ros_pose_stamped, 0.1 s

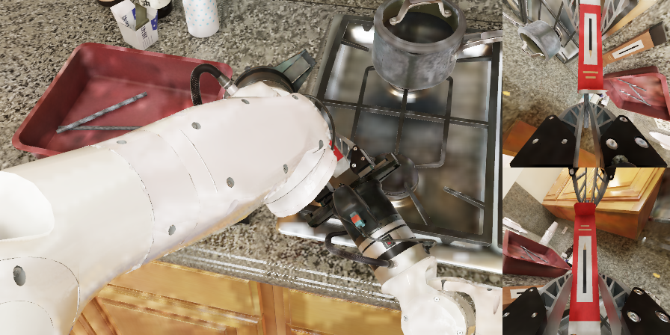R 556 -31 143, 82 53 20, 36 -76 53, 37. L 563 46 260, 82 11 -57, -45 74 -50, 7. Camera -13 -19 839, 60 9 -79, 6 -100 -7
right_pose: {position: {x: 0.5559, y: -0.0311, z: 0.1426}, orientation: {x: 0.530, y: 0.343, z: 0.776, w: 0.002}}
right_gripper: {position: 0.0371}
left_pose: {position: {x: 0.5629, y: 0.0458, z: 0.2595}, orientation: {x: -0.343, y: 0.816, z: -0.120, w: 0.450}}
left_gripper: {position: 0.0065}

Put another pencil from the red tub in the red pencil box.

right_pose: {position: {x: 0.5559, y: -0.0310, z: 0.1425}, orientation: {x: 0.531, y: 0.343, z: 0.775, w: 0.002}}
right_gripper: {position: 0.0238}
left_pose: {position: {x: 0.5619, y: 0.0419, z: 0.2524}, orientation: {x: -0.343, y: 0.817, z: -0.120, w: 0.448}}
left_gripper: {position: 0.0000}
